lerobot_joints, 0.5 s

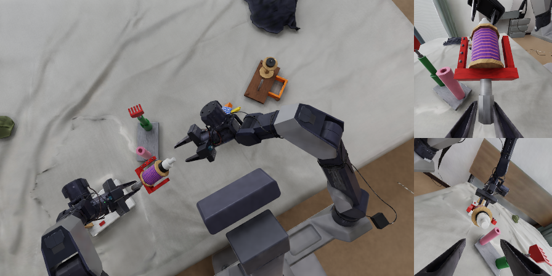R joints 36 113 -76 -8 28 -81, 380 24 219, 14 84 -52, 84 17 52, 55. L joints 4 112 -68 15 -52 90, 372 222 134, 8 -77 -63, -100 -5 -7, 21. Camera 222 29 1070, 19 -11 -98, -50 -87 0
{"right_j1.pos": 36.1, "right_j2.pos": 113.0, "right_j3.pos": -76.2, "right_j4.pos": -7.6, "right_j5.pos": 28.4, "right_j6.pos": -80.5, "right_grip.pos": 58, "left_j1.pos": 3.7, "left_j2.pos": 112.0, "left_j3.pos": -68.1, "left_j4.pos": 15.1, "left_j5.pos": -52.4, "left_j6.pos": 90.0, "left_grip.pos": 22}

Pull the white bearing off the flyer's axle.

{"right_j1.pos": 35.6, "right_j2.pos": 113.6, "right_j3.pos": -82.1, "right_j4.pos": 1.7, "right_j5.pos": 35.0, "right_j6.pos": -80.5, "right_grip.pos": 58, "left_j1.pos": 0.9, "left_j2.pos": 114.0, "left_j3.pos": -64.5, "left_j4.pos": 6.9, "left_j5.pos": -54.9, "left_j6.pos": 87.3, "left_grip.pos": 0}
